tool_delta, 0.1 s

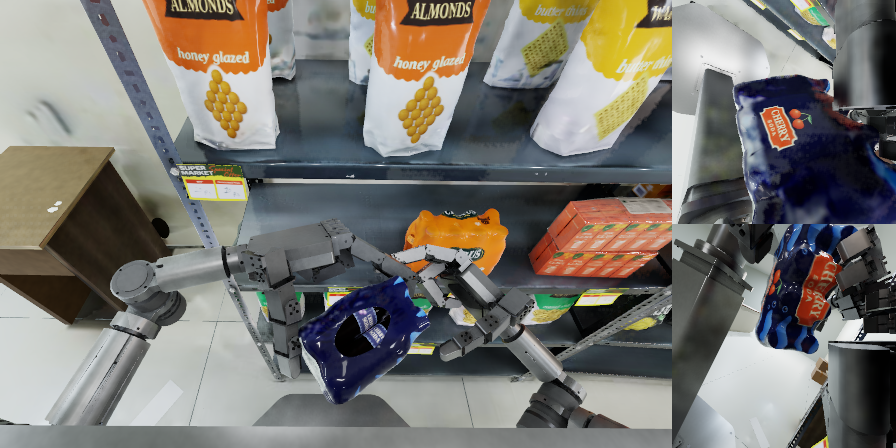R 155 515 229, -80 16 -58, 51 -33 -79, 128, tips -102 -12 161, -186 -149 141, -165 -174 143, -51 -79 41, -35 -101 41. L 4 457 201, 28 72 -64, 63 36 69, 135, tips -100 -19 158, -183 166 127, -153 182 136, -46 83 41, -29 104 41. Base. Head 0 50. Camera 706, 1 76 65, 100 -1 0

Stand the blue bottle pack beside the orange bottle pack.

R496493500501500499498t500500500i500500500r500500501l500500500 L494504500500500500465t499500500i500500500m499501500r500500499l500500500 B500500500
